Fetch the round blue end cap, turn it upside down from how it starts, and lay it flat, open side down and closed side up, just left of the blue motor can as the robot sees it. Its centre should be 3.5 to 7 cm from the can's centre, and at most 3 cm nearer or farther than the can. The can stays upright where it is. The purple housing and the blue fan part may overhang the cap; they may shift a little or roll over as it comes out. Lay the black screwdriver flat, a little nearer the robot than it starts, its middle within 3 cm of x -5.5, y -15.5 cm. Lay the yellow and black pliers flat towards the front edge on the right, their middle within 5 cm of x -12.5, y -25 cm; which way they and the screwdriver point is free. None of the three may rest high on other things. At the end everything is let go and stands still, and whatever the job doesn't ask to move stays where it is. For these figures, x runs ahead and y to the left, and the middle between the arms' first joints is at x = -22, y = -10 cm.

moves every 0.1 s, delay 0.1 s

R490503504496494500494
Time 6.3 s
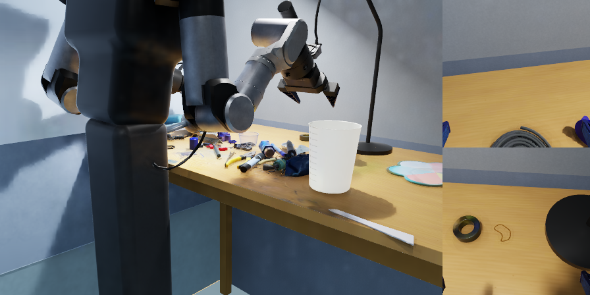C514 R570532529549558565579502439104e502527448 L495535604578530555558499418103e390526525

R480506508491488500494
R466508514485479499485e539490493
R456511517481473499488e550485497
R454513517479471498482
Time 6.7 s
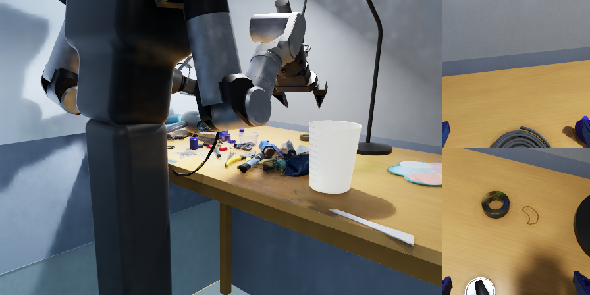C514 R556536533530572563593492464088e513524449 L495535604578530555558499418103e390526525

R453512519480471498488
R453512518480471499482e538477531
R454512518479471499488e551464530
R457513516479471498483
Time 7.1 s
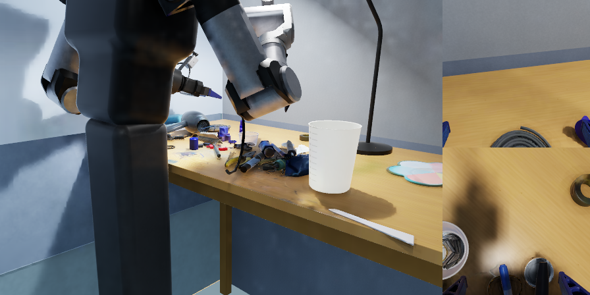C514 R535542541506588547599487510066e528514461 L495535604578530555558499418103e390526525

R457513516479471498488
R456513516479472498482e515459555
R457512516480472497488e501461559
R469509513485479498489
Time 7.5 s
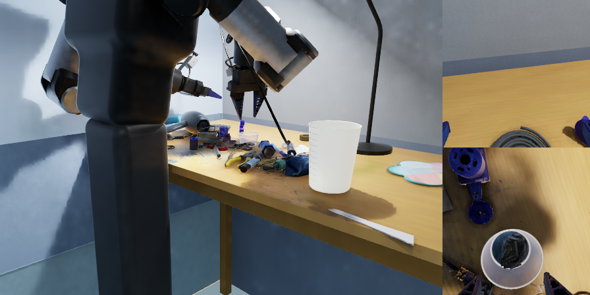C514 R515547547494598518584495554044e537500479 L495535604578530555558499418103e390526525

R480506509490487499494
R492503503494495499500
R497501501e502492505
Re505494500
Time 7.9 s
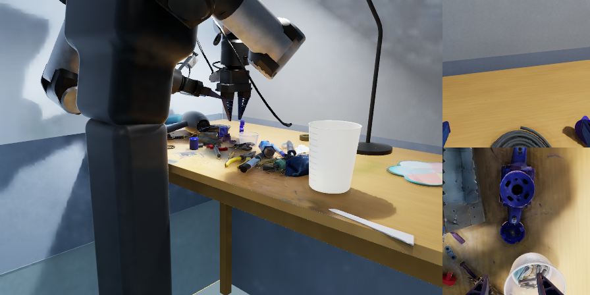C514 R510549549493599508578500563038e534494489 L495535604578530555558499418103e390526525

hold
hold
hold
R499510501
R497520503
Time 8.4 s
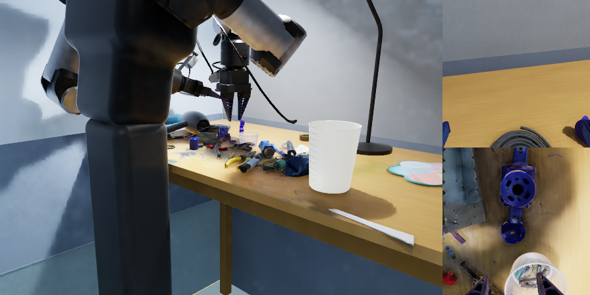C514 R510550550494599508578499563038e534494489 L495535604578530555558499418103e390526525

R495530503
R495534504e502499499
R496529501e505495499
R502522500
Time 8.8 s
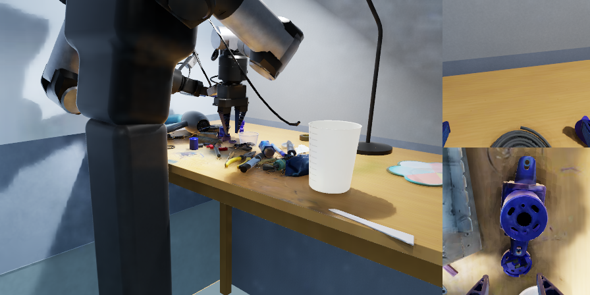C514 R508562552494599508578500563038e534495489 L495535604578530555558499418103e390526525

R500514500
R498509500
R498504501501499501476e504494501
R498502500500499501476e505494500
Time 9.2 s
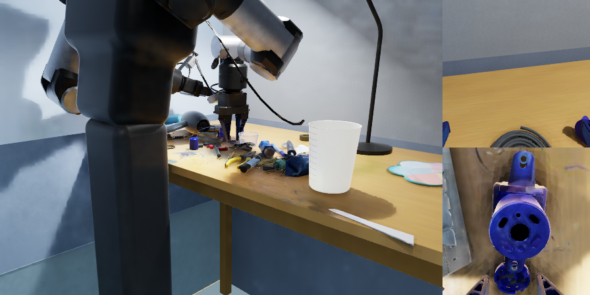C514 R508567552493599508578501563028e534495489 L495535604578530555558499418103e390526525

R502500500500500499487
R500500499500500500488
R499500499500499500488
R499501499500499500488
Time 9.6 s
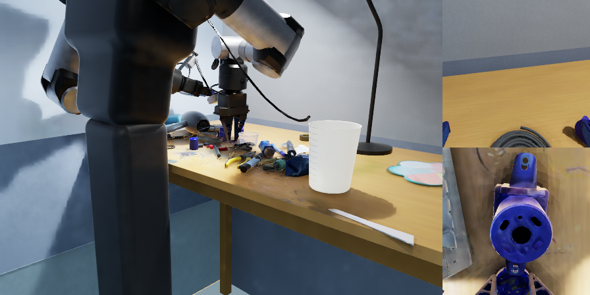C514 R508566552493599508578500563026e535494489 L495535604578530555558499418103e390526525

hold
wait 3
R502495499
R503489498
R502471499
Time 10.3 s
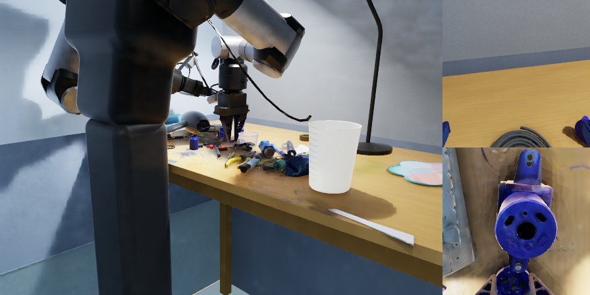C514 R509565551493599508577500564026e536492489 L495535604578530555558499418103e390525526

R501455500 Le489496512
R509449504503502502490e518467501 Le487496514
R517450506504504505490e523464495
R534453511508508510490 L513494492504503501491
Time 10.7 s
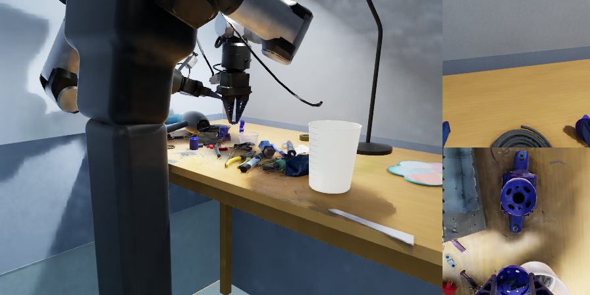C514 R512546551490599510579502561026e542484486 L495536604578530555557499418103e389525528

R541456514513512517490 L524490484508506503491
R550456516513515519490 L542482470514511504479e512504519
R548454519513515519490 L553477462518514506483e518504526
R533458527510513516490 L558476458518516506475
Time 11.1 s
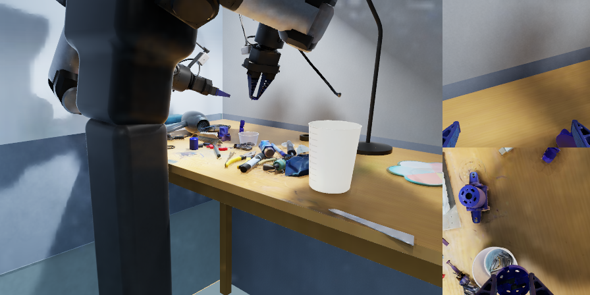C514 R530526558468589532587514548026e550477479 L510529593583526549545520413080e395527532

R518465531506510512490 L556477459518515506482
R496472539503507507490 L541484470513511504484
R485479543500505503490 L528489480509507502492e515497527
R479500535 L511498493505502502500e503496524
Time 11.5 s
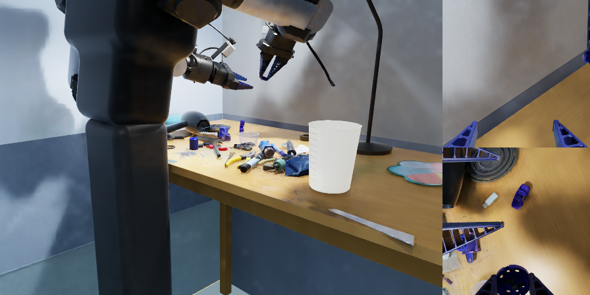C514 R531515573462584540589522539026e548473484 L528521581589522539528540413056e406528539

R483517524 L502501497
R489521512 L498503501
R492514508 L498502501
R497507504 L498502502e495496512
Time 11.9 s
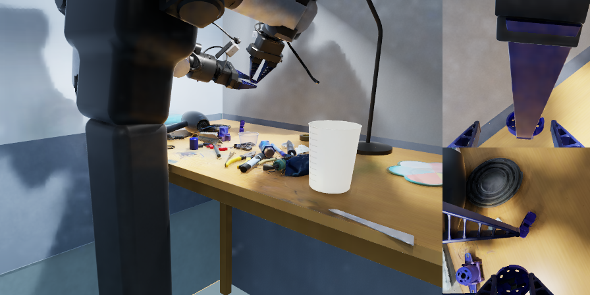C514 R527521580463584540590522538026e543472492 L529521579589522539527542413056e407527544

R498503501 L498502502e494496512
hold
hold
hold
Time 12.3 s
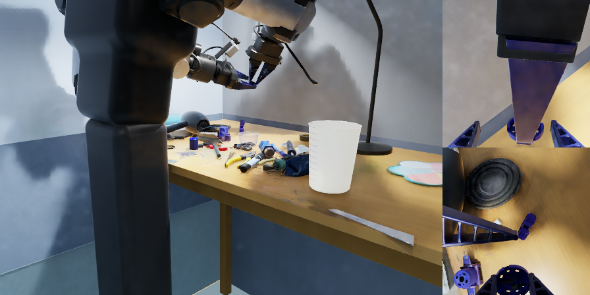C514 R526522580462584540590522538026e542472493 L529522580589522539527542413056e406527545

R497499503 L500500500500500500482
R496498506 L500499500500500500482
R497497505 L500500500500500500466
R499499502 L500500500500500500474e498498505
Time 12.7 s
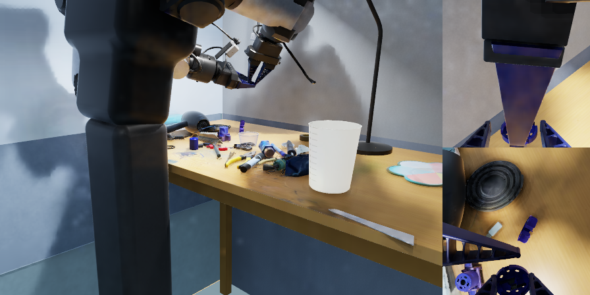C514 R525521582462583540590522538026e541472494 L529522580589523539527542413028e406527546

L500500500500500500486e498498505
L500499500500500500488
L500499500500500500488
L500500500500500500488
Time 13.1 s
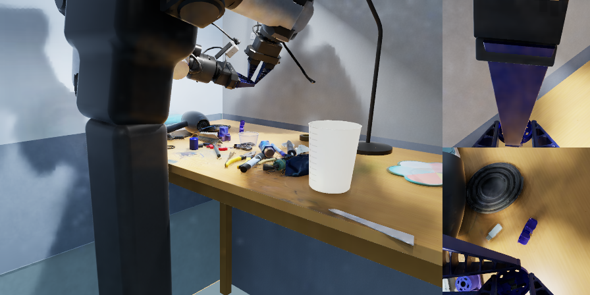C514 R525521582462583540590522538026e541472494 L529522580589523539527542413026e405526547

R500500500500500500514
R500500500500500500507
hold
hold
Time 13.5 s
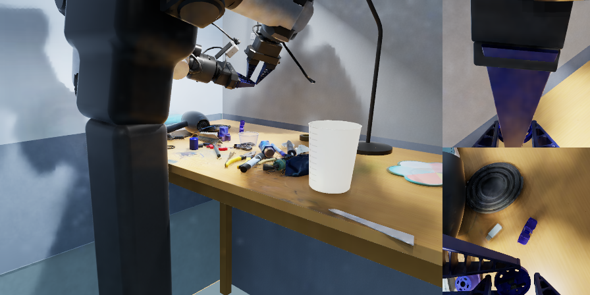C514 R525521582462583540590522538033e541472494 L529522580589523539527542413026e405526547

hold
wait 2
R504490495500500500509
R508480491500500500509
R512474491500500500505 L500500500483496493490
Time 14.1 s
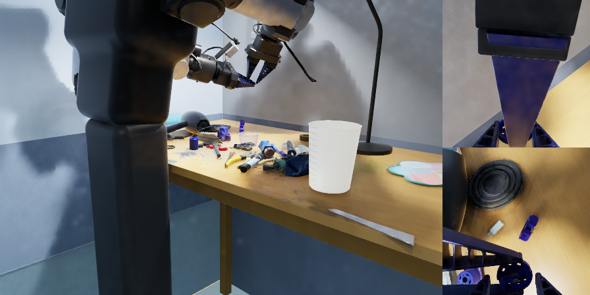C514 R527518580462584540590522538041e542471493 L529522580589523539527542413026e406527545

R511475490 L500500500466492485490
R508486494 L499499503456488481490
R504495497 L498501503450487479490e506505476
R501499498 L498501503449486478490e505503478
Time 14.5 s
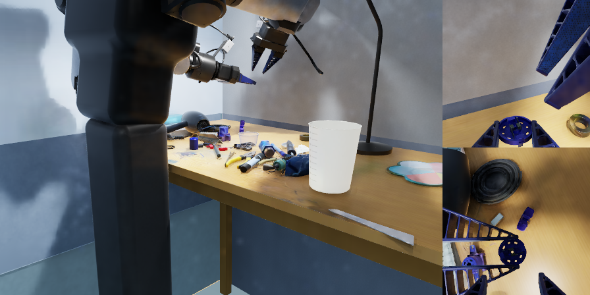C514 R530512577462584539589522539041e544467491 L530521579590522538543473414026e409529536

R502500498 L498501503450487479490
L499502502448487479490
L498503504448486479490
L498503502449486479490e496500497
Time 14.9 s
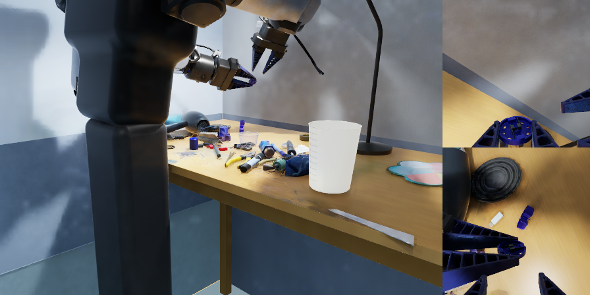C514 R530512577462584539589522539041e544467491 L529520580590522538535411471026e412530527

Re504496496 L498503502450487479490e493500501
Re504496496 L499503500449488479490
L499504500449488479490
L499502501449487478490
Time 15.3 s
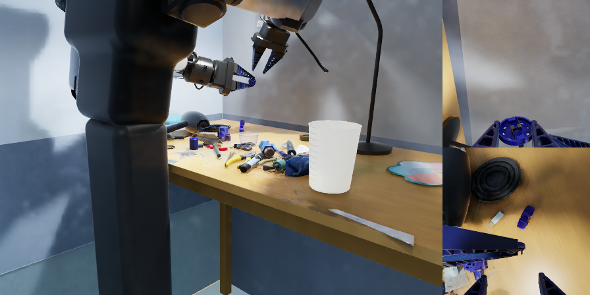C514 R530512576462584539590522538041e545467490 L529520581590522538501413549026e410529525

L500503500449487479490e495500500
R496505503 L500503500455489482490e496500501
R495510505 L500502499458490483490
R492518508 L500502499479495491490
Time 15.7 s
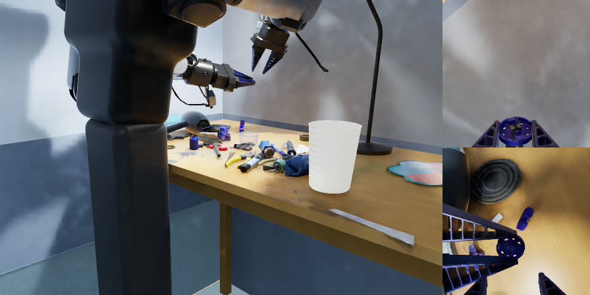C514 R529513578462584540589522539041e544467491 L528520581590522538470469590026e409529525

R490524510 L500502499496499498490
R491520507 L500503500e492500515
R495514505 L500502500e490500519
R499507503
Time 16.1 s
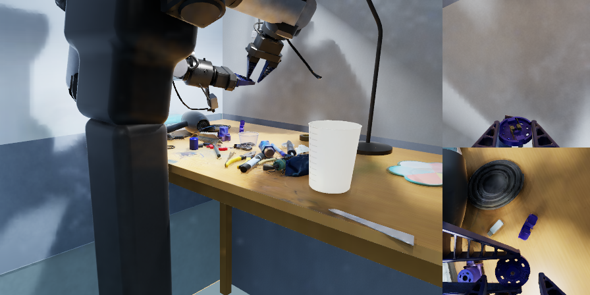C514 R526520581462584540590522538041e542470493 L528521581590522538468473591026e408529526

R499503500
L499502501
L499502501
hold
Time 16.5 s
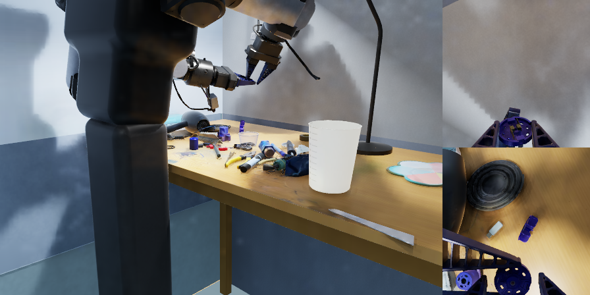C514 R526521581462584539589523539041e542471493 L528521581590522538468473591026e407529528

hold
hold
hold
hold
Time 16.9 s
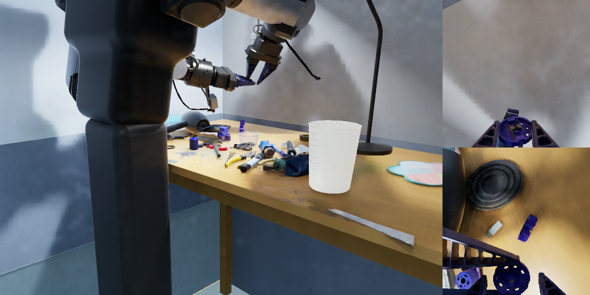C514 R526521581462584539590523538041e542471493 L528521581590522538469473591026e407529528

R499500501
R498499501
R498499501500500500473
R499499501501500500473 Le497500508
R499500501501500500484 Le497500508
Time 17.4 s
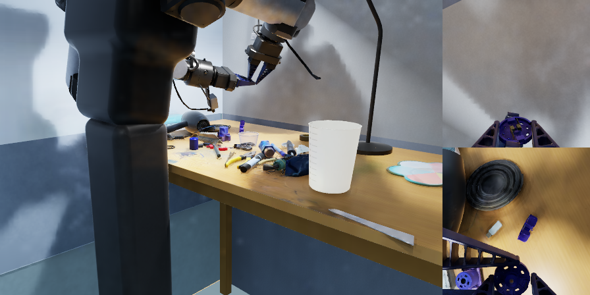C514 R525521581462584540590522538027e542471493 L528521581590522538468473591026e407529529

R499500501500500500488
R499500500500500500488
R499499501500500500488
L500499500500500500516
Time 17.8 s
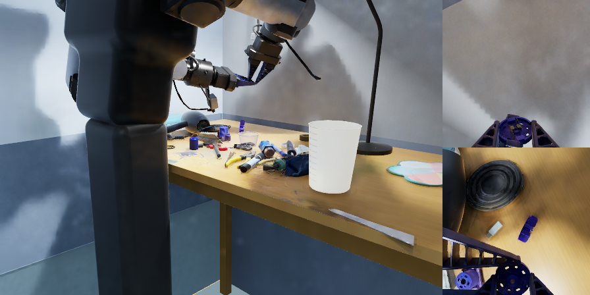C514 R526521581462584540590522538027e542471493 L528521581590522538469473591026e406529530

L500499500500500500516
L500500500500500500512
hold
hold
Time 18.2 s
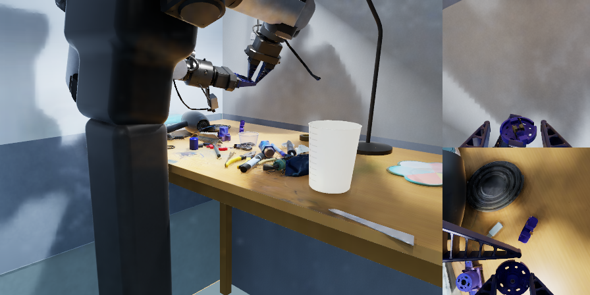C514 R525521581462584540590522538027e541470494 L528521581590522538469473591041e406529530

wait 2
R513502504 L493498497
R525504508 L486496494
R524504489499501499490 L484488507
R516504469498501497490 L485480521e486495537
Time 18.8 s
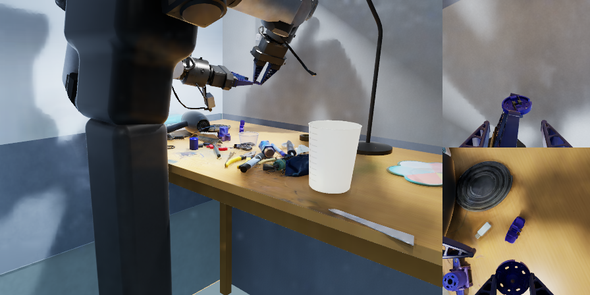C514 R532522582463584540590522538027e542470493 L524519581590523537469474591041e403529532

R498512457497499495490 L478472537501494499500e489495532
R480518454497498494490 L472470543502489499500
R466522455497497493490 L466474547502482497500
R460522459497498492490 L462479548503477496500
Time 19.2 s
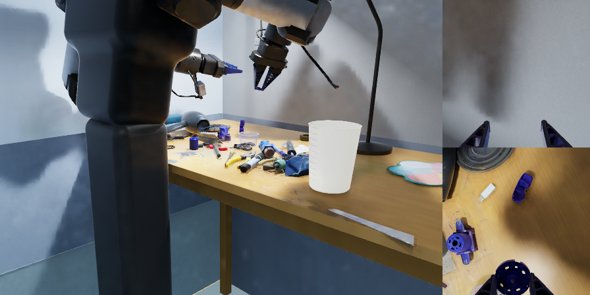C514 R527528564470588536592516537027e549477480 L513508598583520552454472584041e401528537

R454521463497497493490e499521485 L461485546502476497500e512504480
R455520465496497493490e496520493 L461484547502476497500e516503489
R450519469497497494490 L471486536502482498500
R447518471497497494490 L478490526501487498500
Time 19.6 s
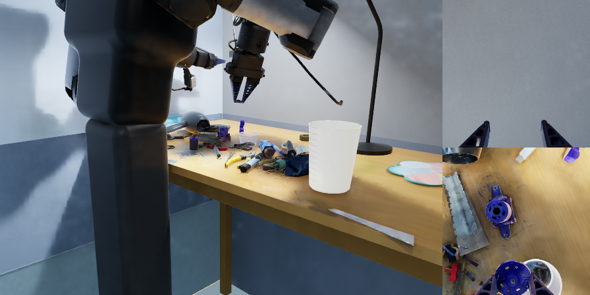C514 R508536550479593531592508538027e548484476 L498501616563515576429471564041e406529531

R444518472497497495490 L488495514500493499500
R442517475497497495490 L497500505e491499514
R443517477497497494490 Le485498519
R445516479497497494490e474499537
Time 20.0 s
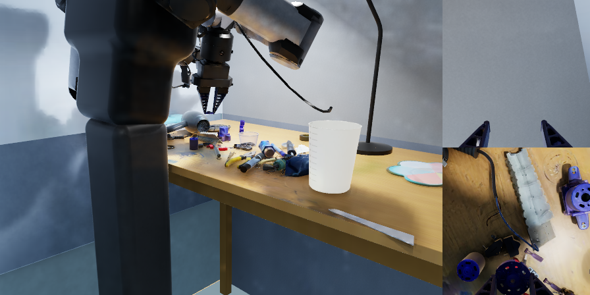C514 R484544540486595526592503539027e542488484 L495500620558514580424472559041e407529533

R460511483498498496490e481491530 L501502499
R475507489499498496490 Le489497513
R489504495 Le487497516
R497502499e499495504
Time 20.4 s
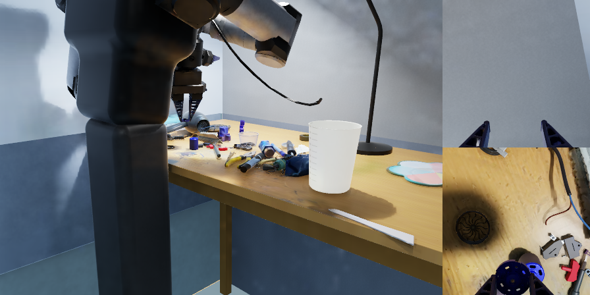C514 R471547535489597524591500541027e535487494 L495500620558514580425472560041e405529536

Re502495501
R502500500
hold
hold
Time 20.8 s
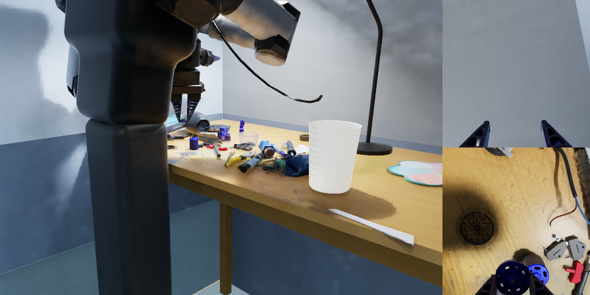C514 R472547535490597524591500541027e534486495 L495500620558514580425472560041e404528537

hold
hold
hold
hold
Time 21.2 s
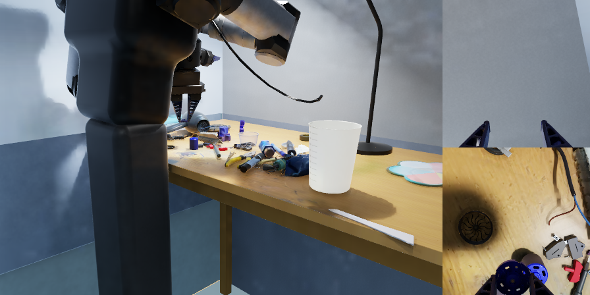C514 R472547535490597524591500540027e534487495 L495500620558514580425472560041e404528538

R499510507
R498520515
R497529514
R497534512e494507501
R497533507e495507500
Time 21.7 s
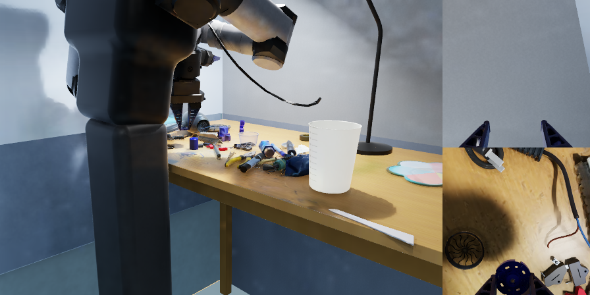C514 R471558541489596524592500540027e532490495 L495500620558514580425472560041e404528538

R499528504
R498519501
R498511500
R498505500500499500514
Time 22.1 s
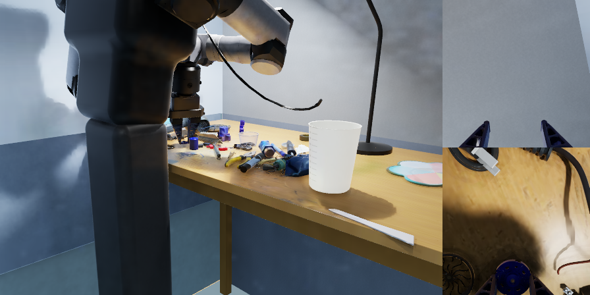C514 R471566542490597524592499540027e531492494 L495500620558514580425472560041e404528538

R499502499500499500508
hold
hold
hold
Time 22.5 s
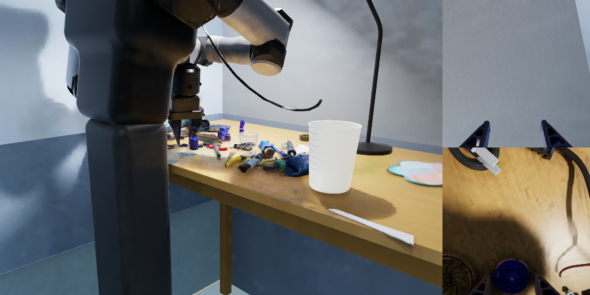C514 R471566542490597524591499541034e531491494 L495500620558514580425472560041e404528538

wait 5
R500490499
R500481498
R505467498
R508458495
R521467488493506498500
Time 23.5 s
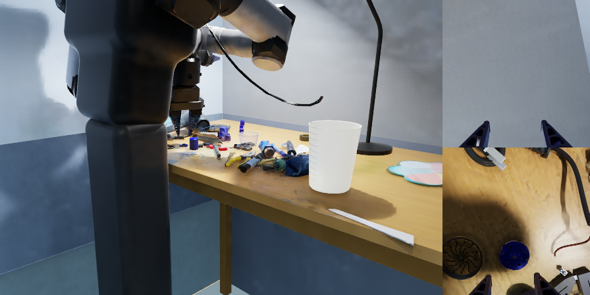C514 R472555539490597523591500541034e533487495 L495500620558514580425472560041e404528538

R533479480485511496500
R547489475481516494495e514475499
R553495471478517493495e516474496
R544498478483513493500
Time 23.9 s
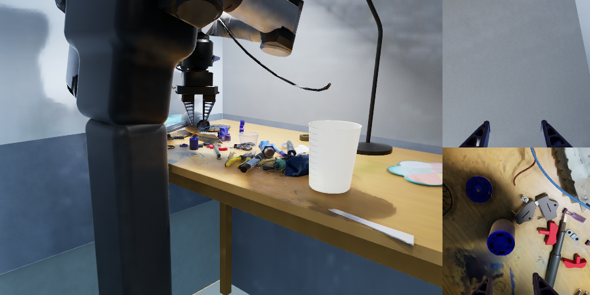C514 R489549527499600496597502522030e538480495 L495500620558514580425472560041e404528538

R529498486489509495500
R514499492495505498500
R506499499e503490500
Re502491502
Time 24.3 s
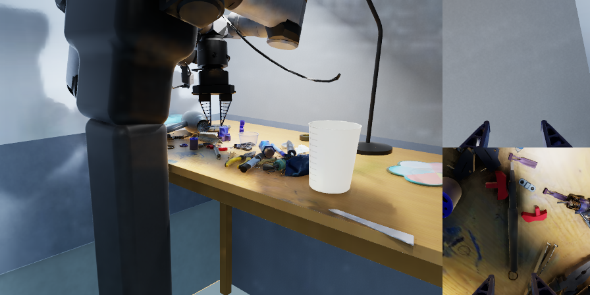C514 R496549524501599486599501514030e540476494 L495500620558514580425472560041e404528538

R502499501
hold
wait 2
R500510498
R500520497499501500500
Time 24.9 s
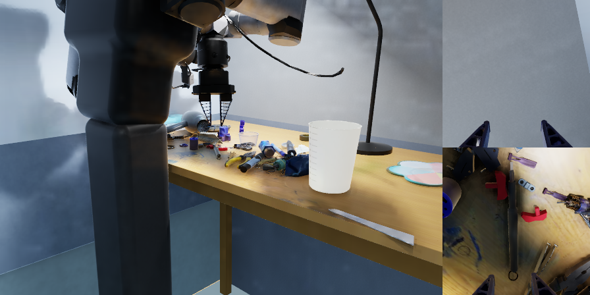C514 R496550524502599487599500514030e540476493 L495500620558514580425472560041e404528538

R500529494499502500500
R499534494e499506498
R499529493e499503500
R502522496
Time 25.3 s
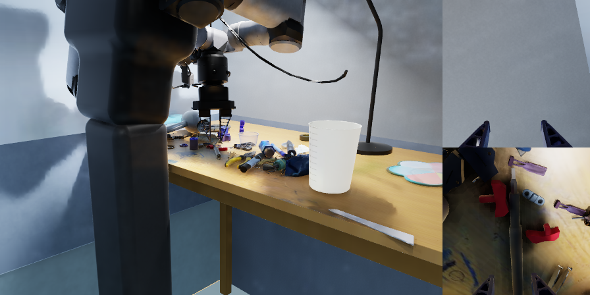C514 R496562522502599486599500512030e540479492 L495500620558514580425472560041e404528538

R500514498
R499509498
R499504500500500500470
R499502499499500500470
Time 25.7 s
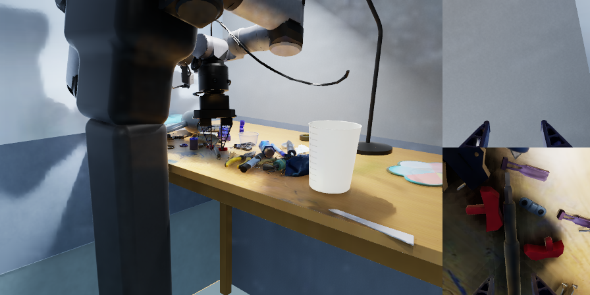C514 R497566521502599486599499512016e540481492 L495500620558514580425472560041e404528538

R499501500500500500485
R499501500500500500491
R500501500500500500491
R500501499500500501491
hold
